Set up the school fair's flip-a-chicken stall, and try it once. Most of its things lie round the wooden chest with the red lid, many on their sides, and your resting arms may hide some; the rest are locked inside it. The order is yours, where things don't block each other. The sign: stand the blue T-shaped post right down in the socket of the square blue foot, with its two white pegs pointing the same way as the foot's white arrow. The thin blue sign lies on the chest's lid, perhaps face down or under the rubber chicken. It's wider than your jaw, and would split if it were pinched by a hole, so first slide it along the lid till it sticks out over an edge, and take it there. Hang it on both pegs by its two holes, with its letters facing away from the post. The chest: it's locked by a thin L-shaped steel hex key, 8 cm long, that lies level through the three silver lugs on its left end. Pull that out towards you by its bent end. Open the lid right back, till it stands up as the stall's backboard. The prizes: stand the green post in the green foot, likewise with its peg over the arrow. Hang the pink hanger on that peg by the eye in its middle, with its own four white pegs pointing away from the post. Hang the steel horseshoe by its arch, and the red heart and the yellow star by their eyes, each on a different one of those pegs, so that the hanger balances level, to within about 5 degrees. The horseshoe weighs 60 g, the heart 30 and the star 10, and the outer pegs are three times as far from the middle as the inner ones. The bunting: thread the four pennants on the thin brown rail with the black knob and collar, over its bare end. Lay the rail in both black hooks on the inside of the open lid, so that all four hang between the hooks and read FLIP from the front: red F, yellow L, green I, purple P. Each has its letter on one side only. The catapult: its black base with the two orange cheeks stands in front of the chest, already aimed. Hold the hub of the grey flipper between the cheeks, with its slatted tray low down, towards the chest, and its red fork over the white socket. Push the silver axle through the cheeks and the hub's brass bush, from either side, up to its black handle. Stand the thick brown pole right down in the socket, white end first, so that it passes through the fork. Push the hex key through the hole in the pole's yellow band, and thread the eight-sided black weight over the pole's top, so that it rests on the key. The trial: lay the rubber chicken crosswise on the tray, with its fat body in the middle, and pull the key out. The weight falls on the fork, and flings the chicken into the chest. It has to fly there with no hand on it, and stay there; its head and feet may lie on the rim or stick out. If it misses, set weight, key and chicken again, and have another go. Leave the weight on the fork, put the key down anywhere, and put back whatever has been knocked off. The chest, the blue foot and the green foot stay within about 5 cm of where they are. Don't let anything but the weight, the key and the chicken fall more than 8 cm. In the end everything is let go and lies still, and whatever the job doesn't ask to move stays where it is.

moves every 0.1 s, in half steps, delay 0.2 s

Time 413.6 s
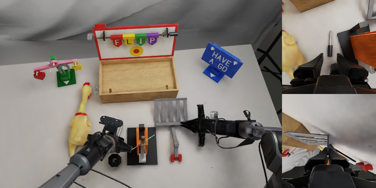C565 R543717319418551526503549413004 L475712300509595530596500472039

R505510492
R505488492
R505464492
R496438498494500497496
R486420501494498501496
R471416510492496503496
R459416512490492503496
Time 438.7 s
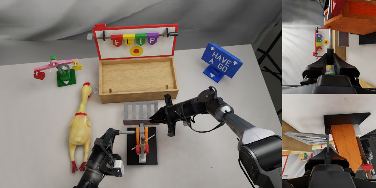C565 R511699316420560491501487401004 L477684302536518591499598481018

L504494500
L504494502
L504494502
L502494502
L504494500
L504494500
L502494502
L502494502
L502494502
L502494502
L502494502
L504490504
L506488505504500496490
L506488505
L506488505
L504490504
L504490504
L504490504
L504490504
L504490504
L504490504
L502490504
L502492504
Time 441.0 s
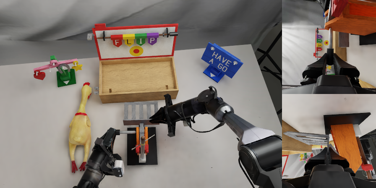C565 R511699316420560491501487401004 L477683303537517591500598481018

L504492504
L504492502
L504492504
L510492503
L514492503
L518492504
L518494504
L520496502
L524496500500498500490
L526496500
L530496501
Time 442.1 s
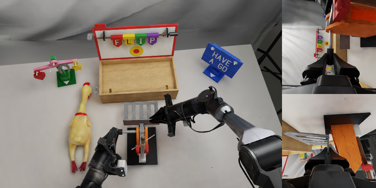C565 R511699316420560491501487401004 L480683303536517592500598482018

L530498501
L532496501
L532496501
L532496501
L524498500
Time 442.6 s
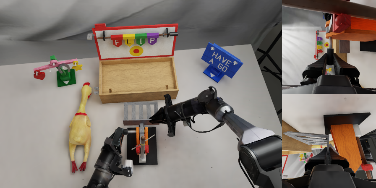C565 R511699316420560491501487401004 L485683303536518592499598482018

L520498500
L520498500
L522498500
L524498500
L524496500
